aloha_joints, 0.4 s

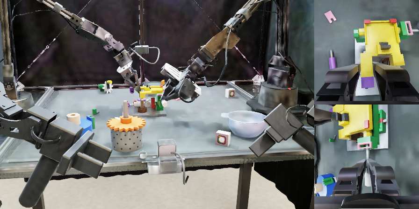R joints 19 8 33 -61 35 -15, -37 -42 84, 34 58 -74, -1 -79 -62, 0. L joints 16 5 30 -23 26 36, 90 41 80, -2 -54 -84, -100 4 0, 16. Camera -1022 106 369, 95 -11 -30, -12 -99 0
[0.279, 0.082, 0.525, -0.394, 0.455, 0.620, 0.26, 0.339, 0.140, 0.573, -1.072, 0.614, -0.257, 0.00]

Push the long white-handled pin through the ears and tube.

[0.279, 0.083, 0.525, -0.394, 0.455, 0.620, 0.00, 0.365, 0.094, 0.581, -1.022, 0.651, -0.304, 0.00]
